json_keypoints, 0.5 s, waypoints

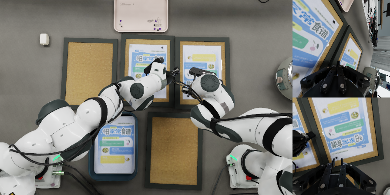R 335 -244 85, -1 -2 -100, -26 -96 2, 26. L 457 -171 57, 38 -59 -71, 39 -60 70, 0. Camera 209 -1 1267, 9 0 -100, 0 -100 0
{"right": {"points": [335.7, -242.2, 205.4, 340.8, -222.1, 85.0, 328.5, -266.7, 85.9]}, "left": {"points": [410.9, -100.5, 142.6, 460.5, -177.0, 63.9, 452.6, -165.0, 49.9]}}

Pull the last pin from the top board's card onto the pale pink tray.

{"right": {"points": [331.1, -233.6, 187.3, 337.1, -211.1, 67.4, 325.0, -255.1, 67.2]}, "left": {"points": [410.9, -100.5, 142.6, 460.4, -176.9, 63.9, 452.6, -165.0, 49.9]}}
